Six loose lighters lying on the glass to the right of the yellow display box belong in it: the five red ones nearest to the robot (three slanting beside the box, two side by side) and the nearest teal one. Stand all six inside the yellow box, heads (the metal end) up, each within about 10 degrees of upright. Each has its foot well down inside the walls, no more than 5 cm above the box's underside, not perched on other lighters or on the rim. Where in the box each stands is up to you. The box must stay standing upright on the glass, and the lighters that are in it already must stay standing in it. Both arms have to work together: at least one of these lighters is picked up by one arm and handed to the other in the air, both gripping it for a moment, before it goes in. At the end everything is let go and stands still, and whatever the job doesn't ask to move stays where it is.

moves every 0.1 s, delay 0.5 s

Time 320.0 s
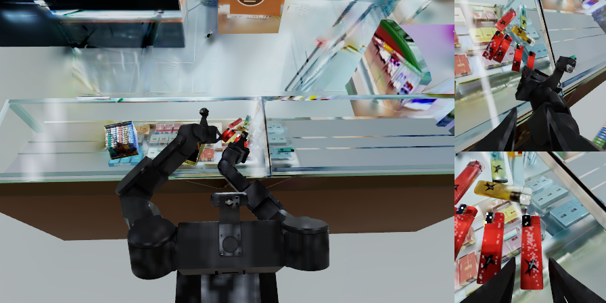C561 R521796420533570563587502451031e549769337 L492755409558574533581448474033e409742348

R501503499499500499494
R501503499
R501503499
R501503499
R501503499
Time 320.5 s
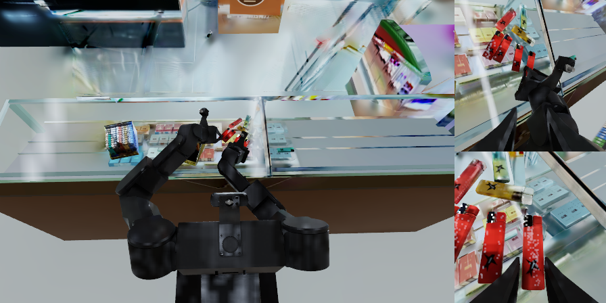C561 R521796420533570563588502452026e549769337 L492755409558574533581448474033e409742348

R501503499499500500491
R501503499499500500491
R501503499499500500492
R501503499
R501503499
R500491499
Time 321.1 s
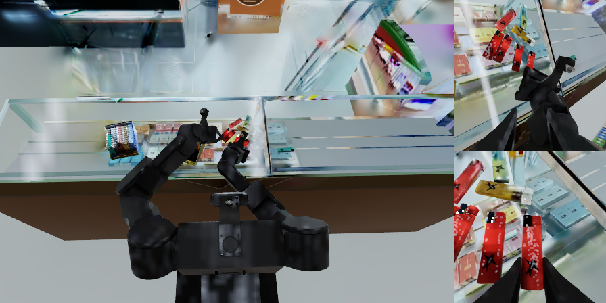C561 R521796420533570563588502452023e549769337 L492755409558574533581448474033e409742348

R499478498500499501490
R497473502507494502490
R498471506512491504490
R497477501512489508490
R497481499513488509490
R501480499513489508490
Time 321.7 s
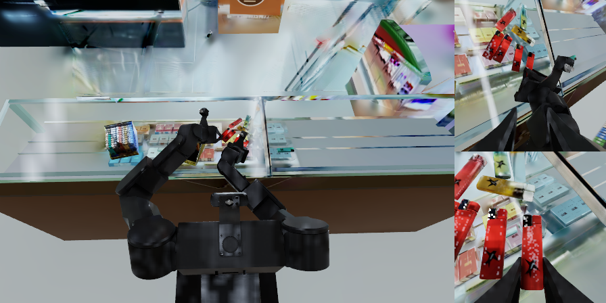C561 R519796419532573560588500453022e550769338 L492755409558574533581448474033e409742348

R502478500513489508490
R502476501514489508490
R503477500513490508490
R504479500512490508490
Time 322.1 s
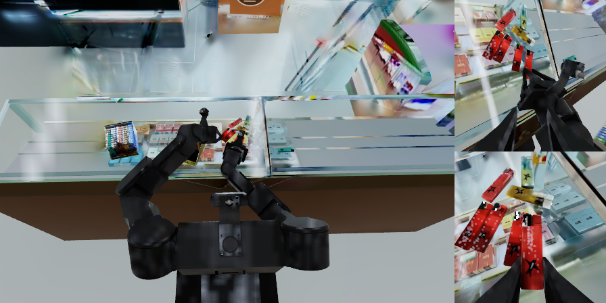C561 R515790419517567572594510468022e555771335 L492755409558574533581448474033e409742348

R504478501513490507490
R505478501513490507490
R504480501513489507490e526497492
R505480502513490506490e526495494
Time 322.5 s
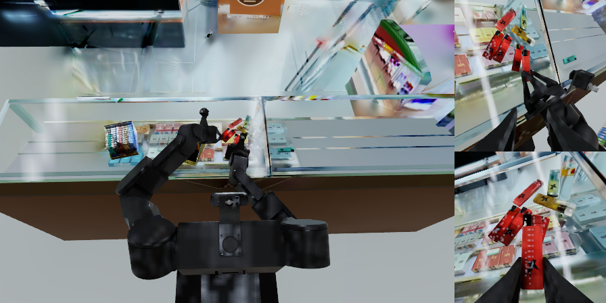C561 R511786418494556583596525490022e563775327 L492755409558574533581448474033e409742348

R506481501512490505490
R503481501512489506490
R504483501512490506490
R506486503511490505490
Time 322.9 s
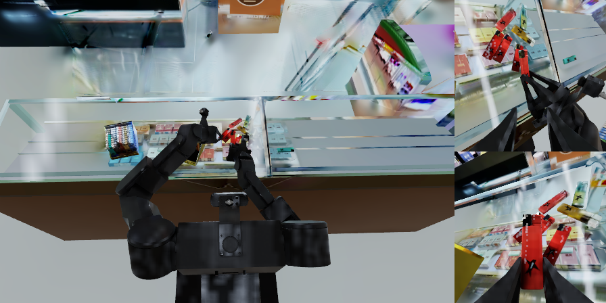C561 R508781418471541587592536514022e571776321 L492755409558574533581448474033e409742348

R506489504510490505490
R506488506511490504490 L501501501
R505487507511490504490 L502502503
R504485508511491504490 L504503506
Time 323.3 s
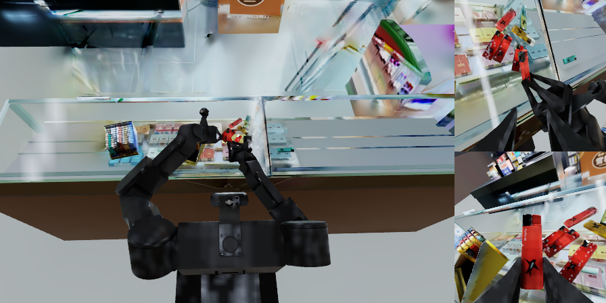C561 R504775416450521584582542538022e579774319 L492755409558574533581448474033e409742348

R504488508509493503490 L505505509
R502492505507494502490 L507506508499500499500
R503493505505497500490 L506504504
R504492506504497500490 L504505503e503498503
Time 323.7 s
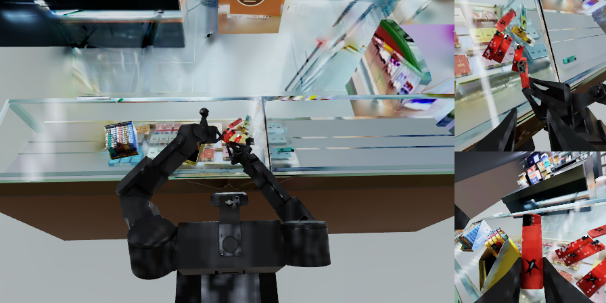C561 R502772414433504575568544558022e585772320 L492754409558574533581448474033e409742348

R502488504506495502490 L505504505
R502489506507495502490 L504505506
R502490505507495502490 L505505507
R504494506504498500490 L506504503
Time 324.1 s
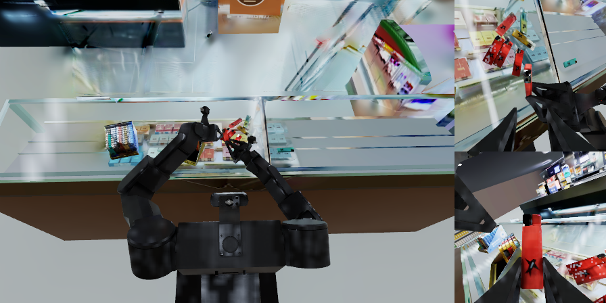C561 R501769415426492566558542570022e587769324 L493755412558574534581448474033e410742349

R505496506 L504503501
R504494504 L503502500
R503493503 L502502501
R503493503503501499490 L502502501
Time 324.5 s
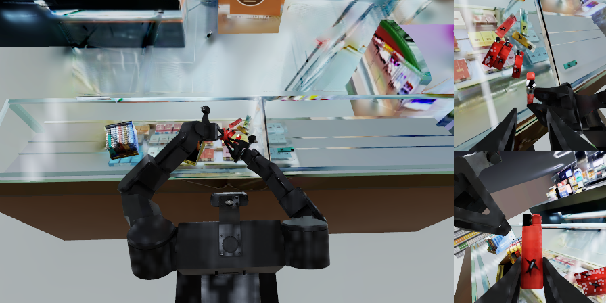C561 R500766414421484559549540577022e587767327 L494756413559574533581447474033e410742350

R502493502 L502502501
R501495501 L503501500
R501497501 L502500499
R500497501
